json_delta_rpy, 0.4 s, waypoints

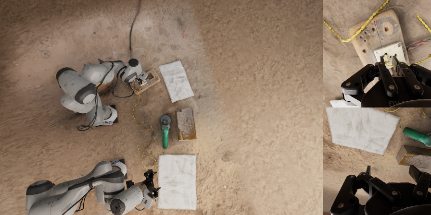R 347 -303 408, 48 -2 -88, -2 100 -4, 87. L 350 483 107, 0 0 -100, 2 100 0, 24. Camera 431 -49 1406, 4 18 -98, 98 -22 0

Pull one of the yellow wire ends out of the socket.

{"left": {"position": {"x": -0.3, "y": 0.1, "z": -29.6}, "rotation": {"roll": -0.1, "pitch": -0.1, "yaw": 0.0}}}
